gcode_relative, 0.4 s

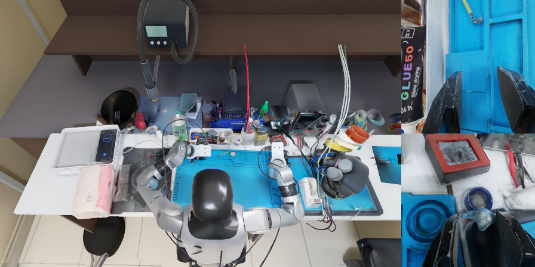R 342 -325 34, 72 -39 -57, -20 -91 38, 32. L 342 33 33, 29 -57 -77, -93 2 -36, 29. Camera -198 23 982, 57 3 -82, 2 -100 -2

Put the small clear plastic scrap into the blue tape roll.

T1 G91 G1 X-0.2 Y0.2 Z-0.2 A0.0 B0.0 C0.0 S22.2
T2 G91 G1 X0.0 Y0.0 Z0.0 A0.0 B0.0 C0.0 S29.7
